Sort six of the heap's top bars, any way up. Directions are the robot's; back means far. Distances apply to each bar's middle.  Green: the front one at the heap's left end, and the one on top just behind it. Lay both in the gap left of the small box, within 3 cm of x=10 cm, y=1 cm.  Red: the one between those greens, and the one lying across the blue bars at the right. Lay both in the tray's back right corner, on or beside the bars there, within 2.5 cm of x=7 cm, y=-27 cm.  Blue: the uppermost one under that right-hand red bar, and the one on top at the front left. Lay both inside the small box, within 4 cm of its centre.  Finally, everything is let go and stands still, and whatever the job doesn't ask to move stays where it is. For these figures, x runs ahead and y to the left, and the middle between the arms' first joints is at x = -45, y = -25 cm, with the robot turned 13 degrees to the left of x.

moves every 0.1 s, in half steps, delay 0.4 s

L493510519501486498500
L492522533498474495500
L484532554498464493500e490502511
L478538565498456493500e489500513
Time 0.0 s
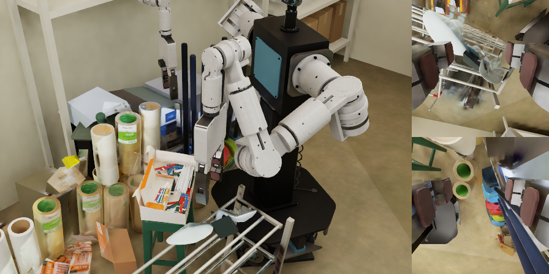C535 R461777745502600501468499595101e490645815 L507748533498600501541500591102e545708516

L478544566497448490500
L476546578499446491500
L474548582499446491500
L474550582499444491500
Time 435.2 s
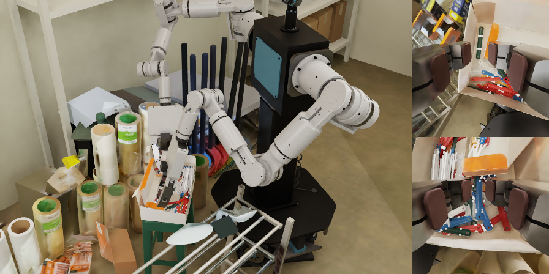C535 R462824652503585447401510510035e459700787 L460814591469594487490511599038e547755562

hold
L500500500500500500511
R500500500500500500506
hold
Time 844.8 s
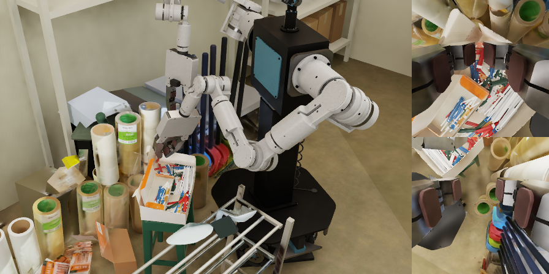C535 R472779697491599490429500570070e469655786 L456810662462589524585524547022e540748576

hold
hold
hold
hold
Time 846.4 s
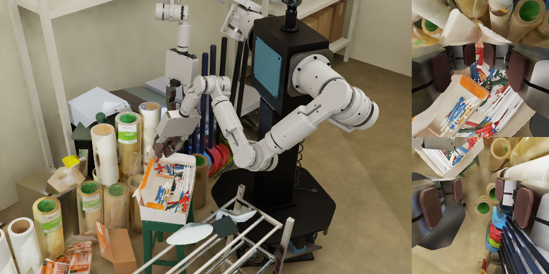C535 R472779697491599490429500570070e469655786 L456810662462589524585524547022e540748576

L496512501496512505500
L490524503493524508500
L499526491494514504500
L506522477e526532503
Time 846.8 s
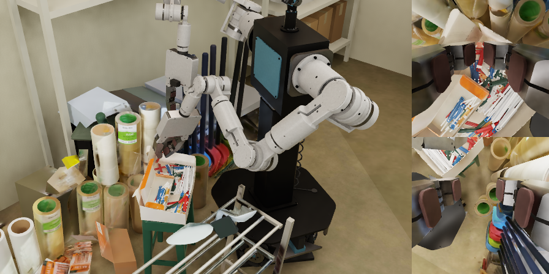C535 R472779697491599490429500570071e469655786 L456810662462589524585524547022e540748576

L509520476e528536504
L510518478
L506518479
L504520478
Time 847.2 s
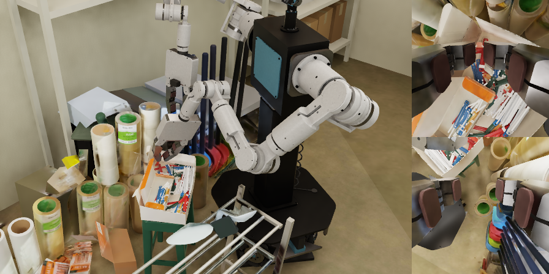C535 R472779697491599490429500570070e469655786 L455815661461589524588529537022e542751575

L504522478e526528503
L503522480e528532510
L505514493
L503504499
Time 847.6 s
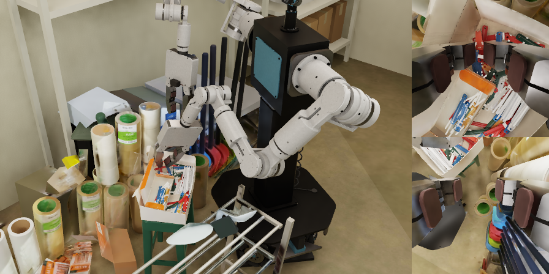C535 R472779697491599490429500570070e469655786 L457819655462589523589529537022e547756574

hold
hold
hold
L500500500500500500517
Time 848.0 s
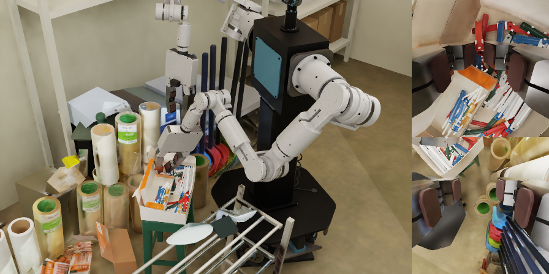C535 R472779697491599490429500570071e469655786 L457822652462589523589529537022e550760574

L499500502500500500517
L500496500
L501492498e506506513
L504468499e500500517
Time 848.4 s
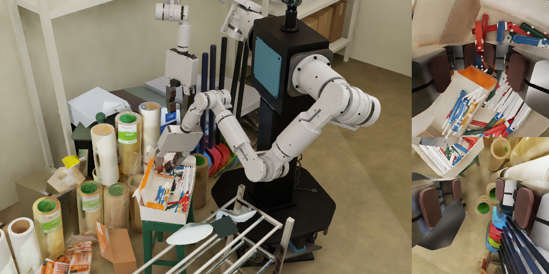C535 R472779697491599490429500570070e469655786 L457822652462589523589529537029e551760574

L509448503
L501462503502500501509
L499490502
hold
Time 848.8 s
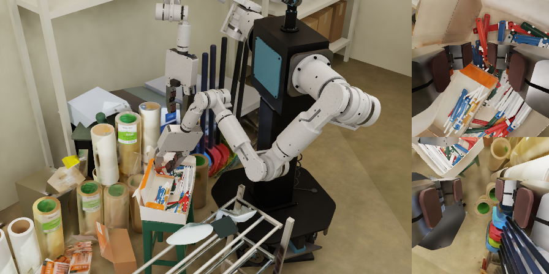C535 R472779697491599490429500570070e469655786 L458821652462589523589529537033e551761575

L500500500500500500509
hold
hold
L500500500500500500510
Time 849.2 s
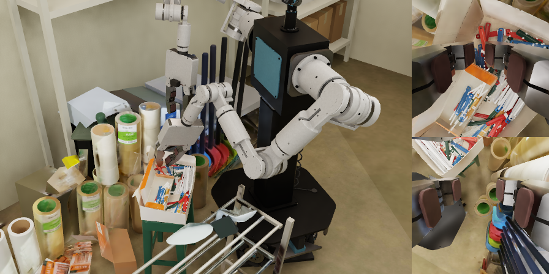C535 R472779697491599490429500570071e469655786 L458814652461589524588529537035e550759577

hold
hold
L500500500500500500510
hold
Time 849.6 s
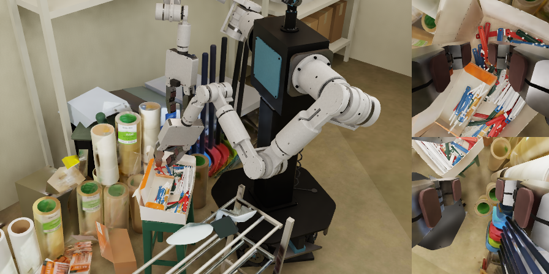C535 R472779697491599490429500570070e469655786 L458814652461589524588529537040e550759577

hold
L500500500500500500510
hold
hold
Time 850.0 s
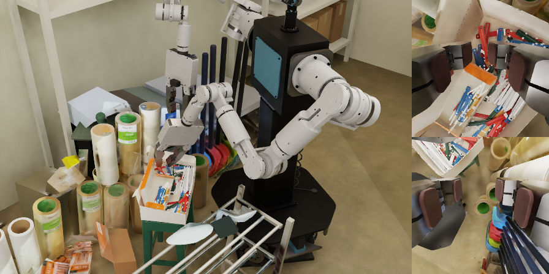C535 R472779697491599490429500570070e469655786 L458814652461589524588529537033e550759577

L500502500500500500510
hold
hold
L500500500500500500510
